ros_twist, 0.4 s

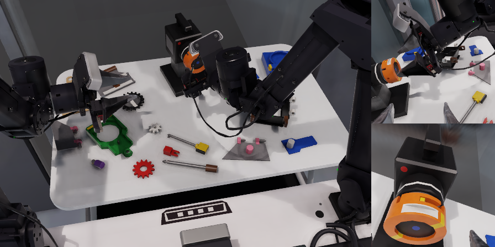R 393 -97 123, 94 17 -31, 25 -94 24, 80. L 294 96 170, 18 -98 -11, -95 -14 -28, 45. Camera -271 78 698, 64 -12 -76, -19 -98 0

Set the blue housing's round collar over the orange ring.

right_twist: {linear: {x: 0.006, y: -0.131, z: 0.043}, angular: {x: 0.01, y: 0.23, z: -0.17}}
right_gripper: {position: 0.085}
left_twist: {linear: {x: -0.014, y: -0.072, z: -0.047}, angular: {x: 0.12, y: -0.29, z: -0.32}}
left_gripper: {position: 0.044}
